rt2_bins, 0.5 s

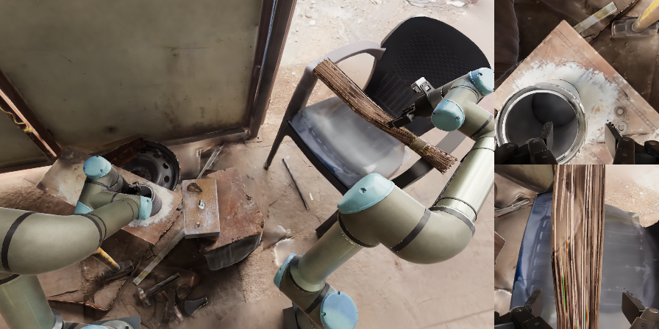R 586 -683 332, 31 18 -93, 55 -83 2, 88. L 527 322 -36, 5 -8 -99, -22 97 -9, 60. Camera 4 19 1188, 45 -14 -88, -13 -99 9

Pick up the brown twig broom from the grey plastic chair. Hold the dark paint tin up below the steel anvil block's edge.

0 127 128 115 129 130 128 0 129 129 118 130 128 129 123
